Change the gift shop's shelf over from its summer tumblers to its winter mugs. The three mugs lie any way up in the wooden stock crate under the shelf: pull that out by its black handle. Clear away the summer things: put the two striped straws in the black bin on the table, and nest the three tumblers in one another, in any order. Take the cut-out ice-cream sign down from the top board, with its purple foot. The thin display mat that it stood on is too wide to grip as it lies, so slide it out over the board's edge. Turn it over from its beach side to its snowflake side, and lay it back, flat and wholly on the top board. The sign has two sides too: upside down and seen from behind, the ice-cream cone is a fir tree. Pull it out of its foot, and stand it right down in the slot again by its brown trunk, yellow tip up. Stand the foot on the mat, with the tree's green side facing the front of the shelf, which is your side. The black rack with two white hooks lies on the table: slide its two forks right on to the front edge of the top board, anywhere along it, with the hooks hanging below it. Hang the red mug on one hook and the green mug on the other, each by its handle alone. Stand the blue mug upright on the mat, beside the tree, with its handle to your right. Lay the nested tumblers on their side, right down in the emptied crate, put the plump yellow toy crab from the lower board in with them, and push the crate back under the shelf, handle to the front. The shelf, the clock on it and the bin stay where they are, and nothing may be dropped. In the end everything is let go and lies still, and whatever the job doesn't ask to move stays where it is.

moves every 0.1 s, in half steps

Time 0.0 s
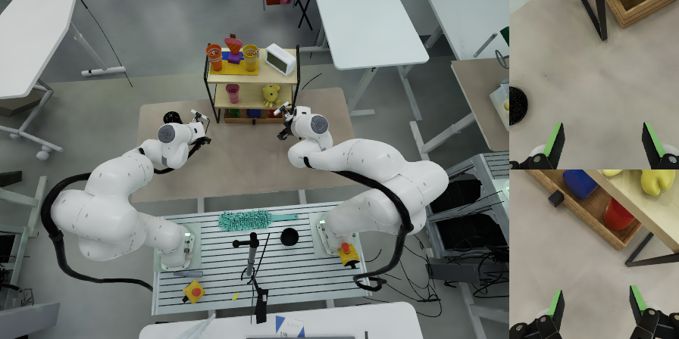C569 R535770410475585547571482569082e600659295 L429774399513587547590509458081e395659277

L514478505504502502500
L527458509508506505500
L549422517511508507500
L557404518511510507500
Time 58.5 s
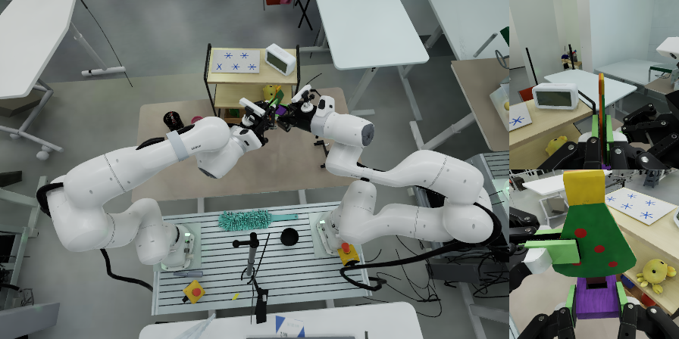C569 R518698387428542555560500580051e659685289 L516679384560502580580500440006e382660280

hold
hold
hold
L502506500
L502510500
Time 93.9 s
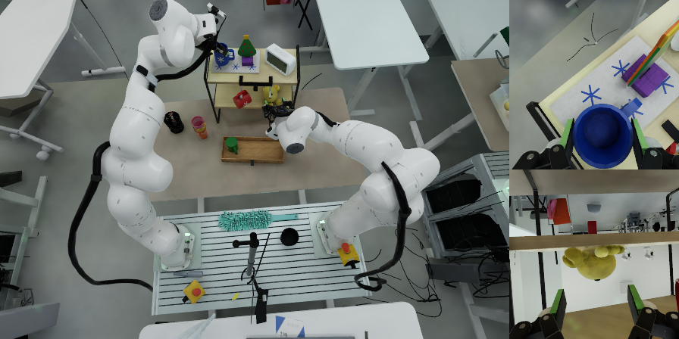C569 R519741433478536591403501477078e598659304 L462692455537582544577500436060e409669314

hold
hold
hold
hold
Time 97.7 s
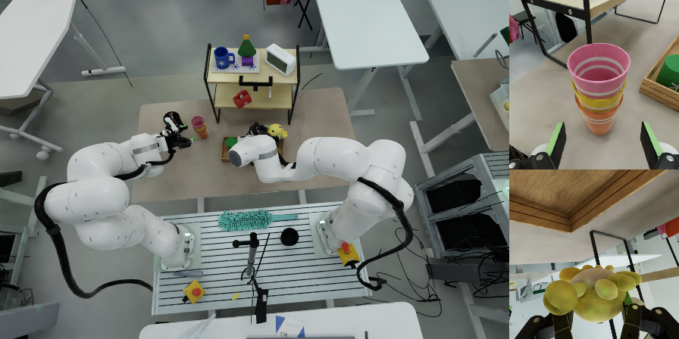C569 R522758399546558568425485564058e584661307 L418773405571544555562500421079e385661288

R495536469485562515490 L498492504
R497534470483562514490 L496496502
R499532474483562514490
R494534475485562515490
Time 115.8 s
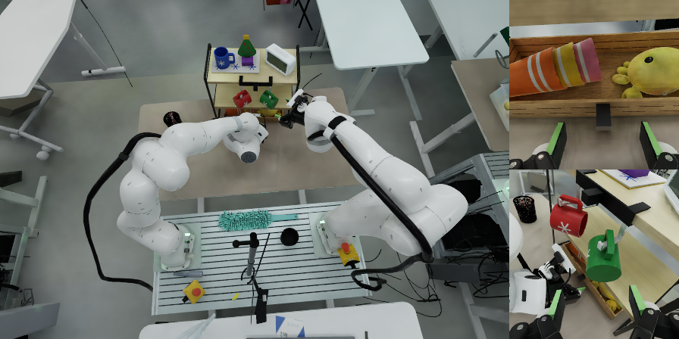C569 R525728411434545561556475579080e610662278 L494788427503554584600499497078e422677321

L495470403
L495470407
L495480431
L495484451
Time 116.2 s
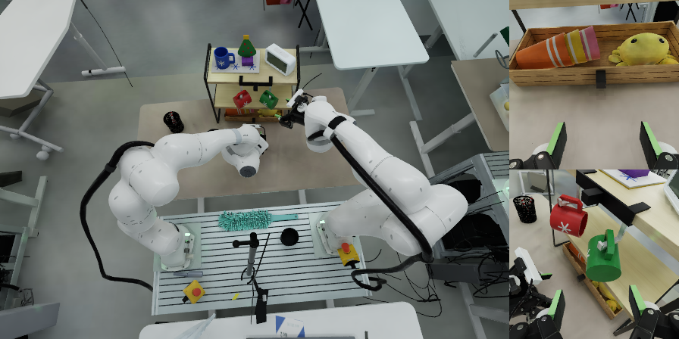C569 R525728411434545561556475579080e610662278 L494782411502553585600500497078e419670310

L496494482
L497500494
hold
hold
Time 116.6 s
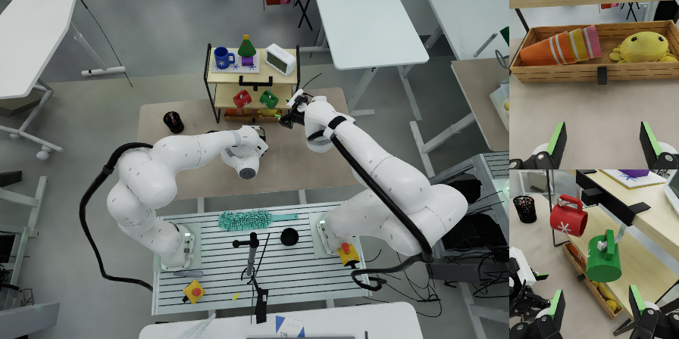C569 R525728411434545561556475579080e610662278 L493782409502553585600500498078e418669309

hold
hold
hold
hold
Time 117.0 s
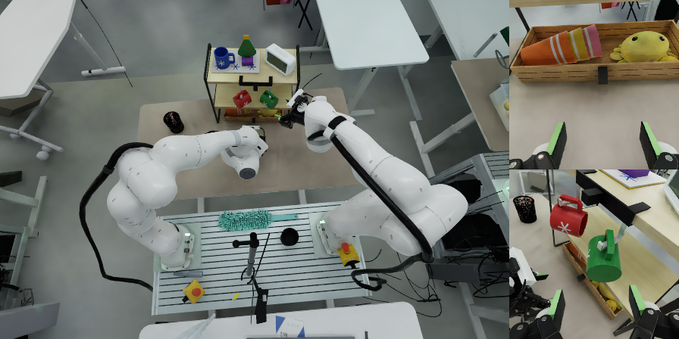C569 R525728411434545561556475579080e610662278 L493782409502553585600500498078e418669309

hold
hold
hold
hold
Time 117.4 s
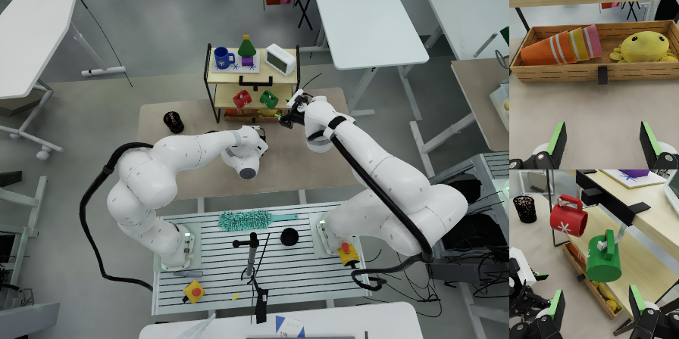C569 R525728411434545561556475579080e610662278 L493782409502553585600500498078e419669309

hold
hold
hold
hold
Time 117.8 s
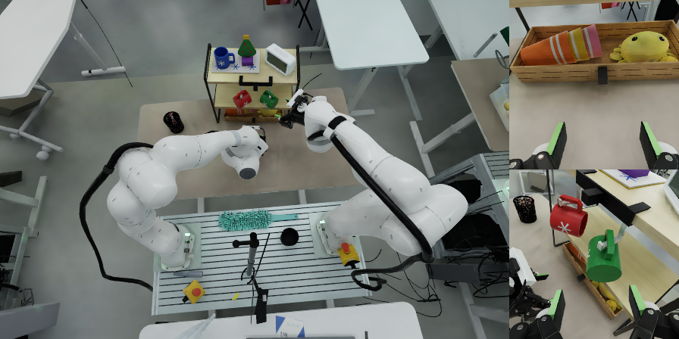C569 R525728411434545561556475579080e610662278 L493782409502553585600500498078e419669309

done
